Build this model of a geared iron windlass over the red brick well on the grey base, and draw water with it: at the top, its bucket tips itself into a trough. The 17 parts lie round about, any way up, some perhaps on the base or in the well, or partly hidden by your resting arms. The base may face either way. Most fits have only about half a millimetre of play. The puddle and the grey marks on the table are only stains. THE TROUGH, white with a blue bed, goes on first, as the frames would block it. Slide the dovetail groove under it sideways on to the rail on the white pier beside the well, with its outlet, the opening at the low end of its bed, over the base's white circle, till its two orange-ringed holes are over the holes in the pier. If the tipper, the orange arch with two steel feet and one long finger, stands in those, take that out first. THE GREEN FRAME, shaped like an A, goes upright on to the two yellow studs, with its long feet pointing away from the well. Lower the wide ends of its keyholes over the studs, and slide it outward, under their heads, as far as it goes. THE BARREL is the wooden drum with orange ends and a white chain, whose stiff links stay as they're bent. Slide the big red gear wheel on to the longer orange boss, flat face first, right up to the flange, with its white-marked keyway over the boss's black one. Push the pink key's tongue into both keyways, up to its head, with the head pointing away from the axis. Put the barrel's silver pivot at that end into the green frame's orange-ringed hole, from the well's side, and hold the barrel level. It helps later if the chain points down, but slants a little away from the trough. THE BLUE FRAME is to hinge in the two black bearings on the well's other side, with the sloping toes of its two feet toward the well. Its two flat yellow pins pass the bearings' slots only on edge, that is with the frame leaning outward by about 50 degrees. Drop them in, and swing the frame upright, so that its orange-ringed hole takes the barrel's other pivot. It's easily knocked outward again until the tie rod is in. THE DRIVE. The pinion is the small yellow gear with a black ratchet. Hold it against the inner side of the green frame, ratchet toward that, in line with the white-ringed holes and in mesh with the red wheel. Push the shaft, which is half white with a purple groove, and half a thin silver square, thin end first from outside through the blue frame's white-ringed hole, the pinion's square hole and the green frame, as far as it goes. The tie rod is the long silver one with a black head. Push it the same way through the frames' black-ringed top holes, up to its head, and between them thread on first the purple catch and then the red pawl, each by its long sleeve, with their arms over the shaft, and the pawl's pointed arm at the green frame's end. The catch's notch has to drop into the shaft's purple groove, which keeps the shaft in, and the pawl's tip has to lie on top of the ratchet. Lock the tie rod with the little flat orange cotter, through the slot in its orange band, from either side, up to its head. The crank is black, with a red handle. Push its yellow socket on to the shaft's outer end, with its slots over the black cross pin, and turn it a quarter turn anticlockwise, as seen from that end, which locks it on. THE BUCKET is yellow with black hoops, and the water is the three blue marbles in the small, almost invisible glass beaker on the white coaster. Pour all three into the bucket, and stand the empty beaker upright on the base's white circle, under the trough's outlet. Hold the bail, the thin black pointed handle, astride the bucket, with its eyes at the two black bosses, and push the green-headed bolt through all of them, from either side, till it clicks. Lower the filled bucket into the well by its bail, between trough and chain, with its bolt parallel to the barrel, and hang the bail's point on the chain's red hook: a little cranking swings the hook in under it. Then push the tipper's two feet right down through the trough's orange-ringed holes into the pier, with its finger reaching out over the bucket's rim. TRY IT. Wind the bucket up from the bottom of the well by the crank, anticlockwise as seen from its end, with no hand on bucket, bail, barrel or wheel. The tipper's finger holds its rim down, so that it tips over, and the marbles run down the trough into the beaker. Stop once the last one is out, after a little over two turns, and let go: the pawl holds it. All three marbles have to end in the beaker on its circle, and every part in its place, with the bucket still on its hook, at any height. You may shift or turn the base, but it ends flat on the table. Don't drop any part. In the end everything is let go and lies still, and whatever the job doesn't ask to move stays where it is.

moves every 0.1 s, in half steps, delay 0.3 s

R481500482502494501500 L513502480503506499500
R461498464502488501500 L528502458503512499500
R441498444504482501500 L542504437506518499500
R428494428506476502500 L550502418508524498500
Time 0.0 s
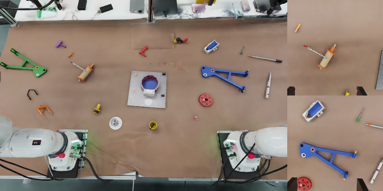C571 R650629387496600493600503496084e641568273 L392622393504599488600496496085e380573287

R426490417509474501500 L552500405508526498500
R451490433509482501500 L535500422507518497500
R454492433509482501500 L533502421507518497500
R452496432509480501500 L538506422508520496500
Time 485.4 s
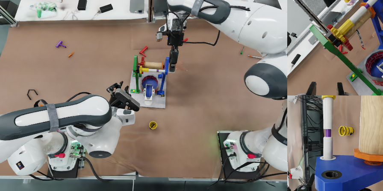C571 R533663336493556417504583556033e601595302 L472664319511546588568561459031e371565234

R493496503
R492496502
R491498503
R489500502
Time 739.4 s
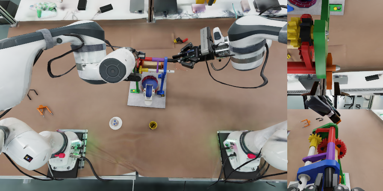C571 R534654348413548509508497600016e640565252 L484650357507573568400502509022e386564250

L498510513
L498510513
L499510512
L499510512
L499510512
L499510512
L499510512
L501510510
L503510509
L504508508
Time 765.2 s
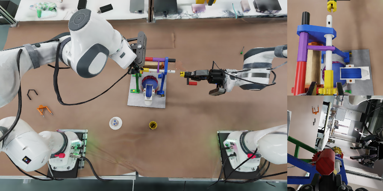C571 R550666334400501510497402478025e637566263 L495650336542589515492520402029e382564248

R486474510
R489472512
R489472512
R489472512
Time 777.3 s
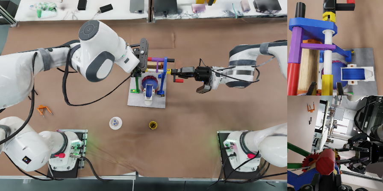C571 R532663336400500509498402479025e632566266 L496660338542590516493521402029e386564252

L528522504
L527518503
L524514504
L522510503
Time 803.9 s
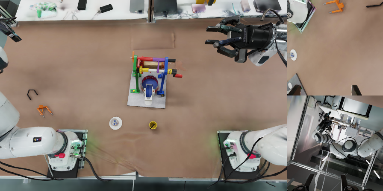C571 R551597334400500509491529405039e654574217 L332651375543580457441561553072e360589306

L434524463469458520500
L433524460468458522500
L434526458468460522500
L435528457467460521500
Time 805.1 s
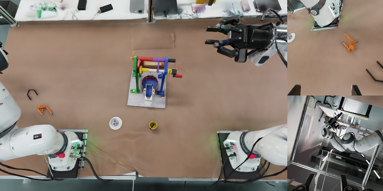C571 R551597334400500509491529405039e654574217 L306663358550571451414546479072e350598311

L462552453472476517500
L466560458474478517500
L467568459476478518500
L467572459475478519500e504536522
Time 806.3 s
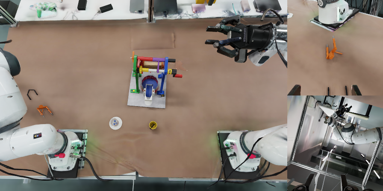C571 R551597334400500509491529405039e654574217 L292694342556561443425507434072e343617319

L491568484496496507500
L492558487498498506500e515538517
L489554491500498507500e516538516
L488548489500498507500
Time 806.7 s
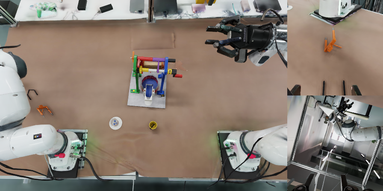C571 R551597334400500509491529405039e654574217 L292706340556560443427503432072e344625321

L486542488498502506500
L487534491501502506500
L486528493501502506500
L486524493501502506500e517526511
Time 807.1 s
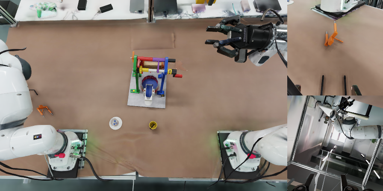C571 R551597334400500509491529405039e654574217 L292714340557559443429502430072e344630323

L486522493e517530511
L485522490501504506500
L489520488501506503500
L492514487
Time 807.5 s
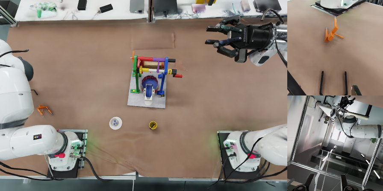C571 R551597334400500509491529405039e654574217 L292718340557560444429501429072e344633323

L491506489
L488500489e511512505
L488498489e511510505
L489496488
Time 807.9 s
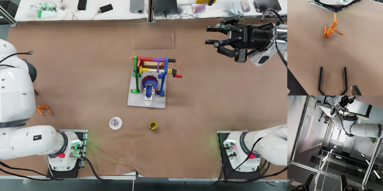C571 R551597334400500509491529405039e654574217 L292721340556560443429501430072e345636324

L492496487
L493496488
L493496488
L495496489
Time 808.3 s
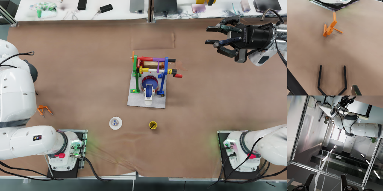C571 R551597334400500509491529405039e654574217 L291721340556561444429501430072e345637324

L498500492
L502500494
L503502495
L503502495
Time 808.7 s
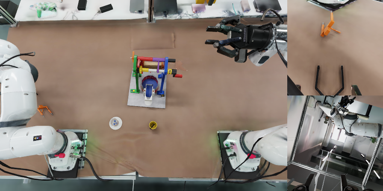C571 R551597334400500509491529405039e654574217 L290721340555561443427500431072e346638325

L503502495
L503500495
L502500497
L504500498
L504502498
L504502498
L504502498
L502500497
R498502499e499498504 L502500497
R493506496499496497500e501496510 L502500497
R483514489499492494500e502492516
R472524481498486489500e502490526
R458534472498480482500e503486536
R445542463495474475500e503482545
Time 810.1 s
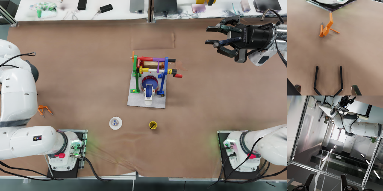C571 R551597334400500509491529405039e654574217 L290721339555561442427500431072e346638325

R437546458493470471500e501478556
R430552453493466467500e498476564
R427560447494464462500e493474572
R426570441495462458500e489474577
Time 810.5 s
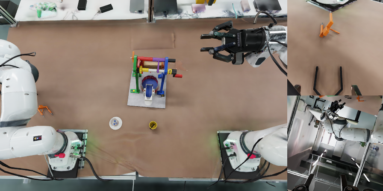C571 R546603329400508500503530405039e654573220 L290721339555561442427500431072e346638325

R427578437495460453500e483474583
R429584433496458449500e475476587
R435590432500456447500e467476589
R440596431503456442500e458478592
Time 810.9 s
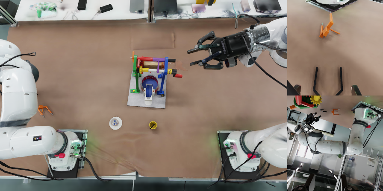C571 R538614320405526482525526407039e654570228 L290721338555561442428500431072e347638325

R445600434507456440500e449482591
R451602436511456437500e440486590
R457602442515454438500e431490586
R461604450521454437500e423494583
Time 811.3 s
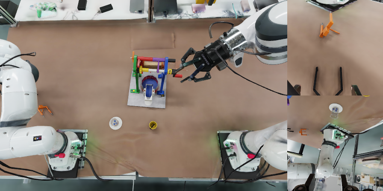C571 R531629309423551462552516416039e650567240 L290721338555561443428500431072e347638325

R463602458527456438500e413500576
R463600468532456437500e406504569
R462594474537458441500e399510560
R458588484543458442500e393516551
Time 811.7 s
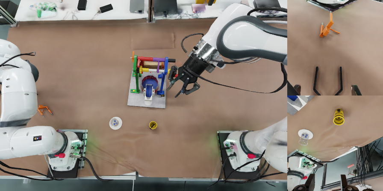C571 R527647299455575452574501432039e641565251 L290721339555561443428500431072e347637325

R452580492549458449500e390520542
R444572501554460452500e388526531
R433562506557460459500e387532521
R421552507561460464500e385536507
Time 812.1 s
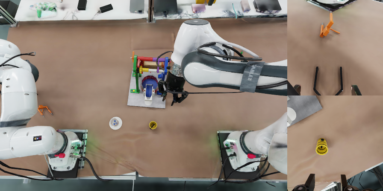C571 R525664294492592462586487450039e628566259 L290721339555561443428500431072e347637325

R409544506566460470500e384540494
R396534505569460476500e387546482
R385524500569462483500e392548474
R375516493567462490500e395552466
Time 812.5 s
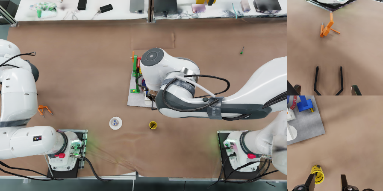C571 R519676295520598492591478466039e613570262 L290721339555561443428501431072e347637325

R365508482565462496500e402554459
R359500470564462502500e408556450
R353494457562460508500e417558444
R351488441560460511500e425558440
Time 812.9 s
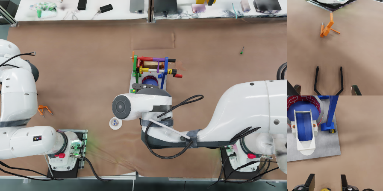C571 R506682295529591530595477478039e598577259 L290721339555561443428501431072e347637325

R352482430555462515500e432558436
R357480419551464517500e440558436
R363476410546464521500e447556436
R370476406542466523500e456554437
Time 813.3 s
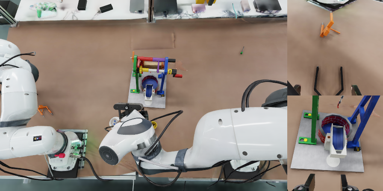C571 R489684291519576562598482493039e586584252 L290721339555561443428501431072e347637325

R380474403538468523500e464550439
R393474402532470524500e470546444
R403474404528472523500e475542447
R416474410523474523500e481536453
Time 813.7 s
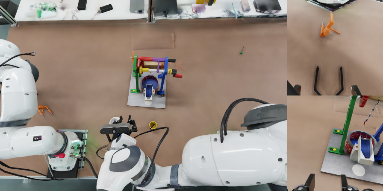C571 R474683282503562578599487506039e579591245 L290721339555561443428501431072e347637325

R429476419518478519500e486530459
R441476429515482517500e491524467
R454478443510488514500e493518474
R465480455506492513500e496512481
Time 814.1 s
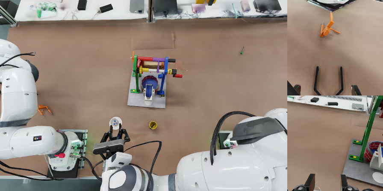C571 R461682270486548586598493519039e575597238 L290721339555561443428501431072e347637325

R471482464502494511500
R476482467502494511500
R478482468502494511500
R478482468502494511500
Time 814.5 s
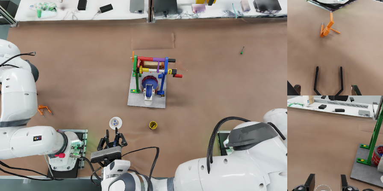C571 R457682266482544588597494523039e574600235 L290721339555561443428501431072e347637325

R481484468501494510500
R481484468501494510500
R481484468502494508500
R481484468502494508500
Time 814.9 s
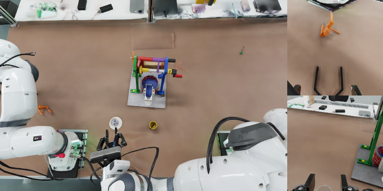C571 R457681266481544588597495523039e574600235 L290721339555561443428501431072e347637325

R481484468502494508500
R481484468501494510500
R481484468501494510500
R481486471502494508500
R483488474500496507500
R484490477500496507500
R486490478500496507500
R486492478500496507500
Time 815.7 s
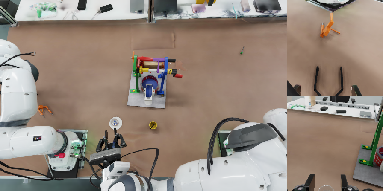C571 R456681265480543588597496524039e574600235 L290721339555561443428501431072e347637325

R486492478500496507500
R486492478500496507500
R486492478501496506500
R486492478501496506500
R489494481499496504500
R489494483
R490494486
R490494486
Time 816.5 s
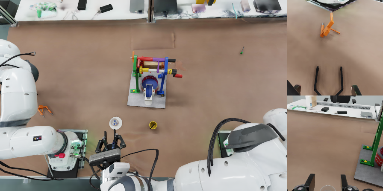C571 R455680264479543588597497525039e574600234 L290721339555561443428501431072e347637325

R490494486
R490496486
R492496487
R494498491
R494500494
R495500497
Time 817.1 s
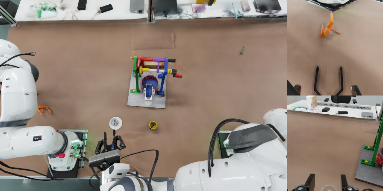C571 R455679263478543588597498525039e574600234 L290721339555561443428501431072e347637325

R495500497
R495500497
R495500497
R495500497
R496500495
R496502495
R496502495
R497502498
R497502498
R497502498
R497528498499500502526
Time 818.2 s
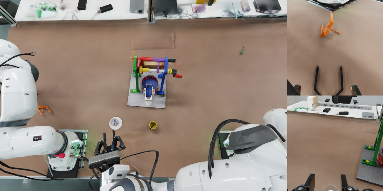C571 R455679262478542588597498525039e574600234 L290721339555561443428501431072e347637325

R497554498499500502526
R497582501500500500526
R497598501500498500513
R496584502
R493582503
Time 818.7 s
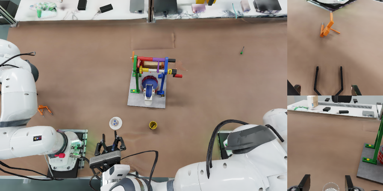C571 R455683262478543588597499525059e573601234 L290721339555561443428501431072e347637325

R492580504
R492566504
R492568504
R493562503
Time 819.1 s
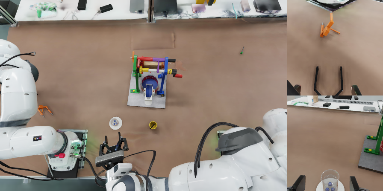C571 R455697262477542588597499526065e570607233 L290721339555561443428501431072e347637325

R493558503
R493550503
R491538511
R489528517
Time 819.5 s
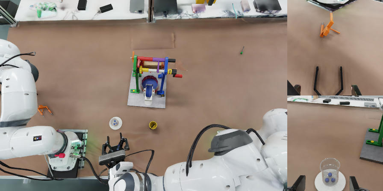C571 R455706262477542588597499526065e567612232 L290721339555561443428501431072e347637325

R489520519
R491516521
R491514521
R492516519
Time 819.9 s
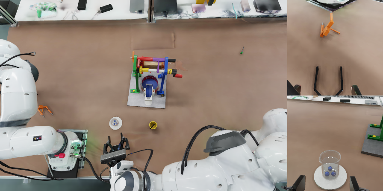C571 R455713262477542588597499526065e565617231 L290721339555561443428501431072e347637325

R493516522
R493514517
R496512514
R496508509
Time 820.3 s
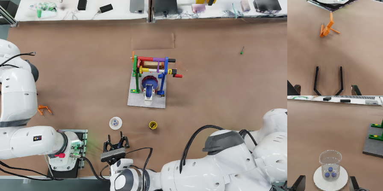C571 R454715264477542588597499526065e565618232 L290721339555561443428501431072e347637325

R496506507
R496504507
R496504507
R497504508
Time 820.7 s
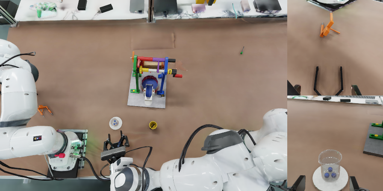C571 R454716266477542588597499526065e564619232 L290721339555561443428501431072e347637325

R497504508
R498504506
R498504506
R499504504
R499504504
R499502504
hold
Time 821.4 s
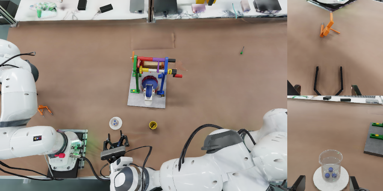C571 R453716266477542588597499526065e564619233 L290721339555561443428501431072e347637325

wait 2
R495510518 L507512493
R491518535 L513522487
R487526552 L518532481499502502500
R485530558 L519538475
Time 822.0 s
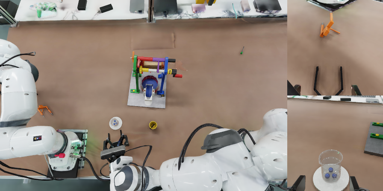C571 R453716267477542588597499526065e564619233 L290721339555561443428501431072e347637325

R487522544 L518532476
R488518533 L518528476e548514518
R489514524 L516526477502504504500e548516518
R488510521 L512524479502504504500
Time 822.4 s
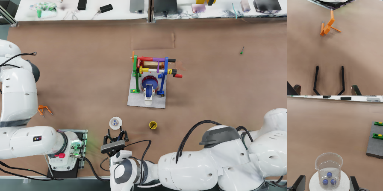C571 R452720274477543587596499526065e563621236 L292724338555561443428501431072e348638326

R491510521 L511524483504502505500
R491508518 L509522489505500503500
R492508516 L507522493508500503500
R492508516 L506522494508500503500
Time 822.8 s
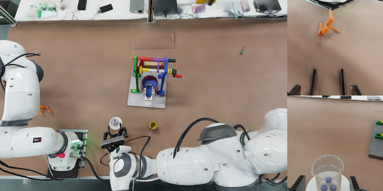C571 R451722278477543587597499526065e562623238 L294727335554560441427498432072e352639327

R493506514 L506520494508500503500
R494506513 L505520496508500503500
R494506513 L504520498506500502500
R494504508 L503518499506500502500
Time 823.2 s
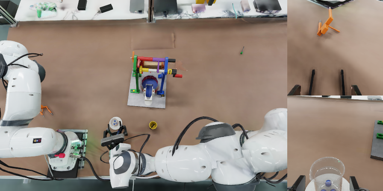C571 R450724281477543587597499526065e561625239 L295728333554560440427498432072e353639328

R496502507 L503518499507500500500
R496500502 L502516501509500501500
L502514501509500501500
L502514501508500503500
